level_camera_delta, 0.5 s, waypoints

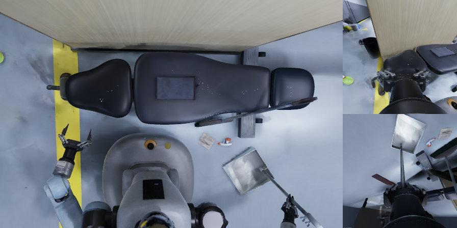R 793 1435 -622, 44 75 49, -77 4 64, 19. L -291 1384 -212, 22 59 78, 96 -1 -27, 104. Camera 1506, 10 99 -11, 99 -10 0

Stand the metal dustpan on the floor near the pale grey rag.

R453496450502567500481
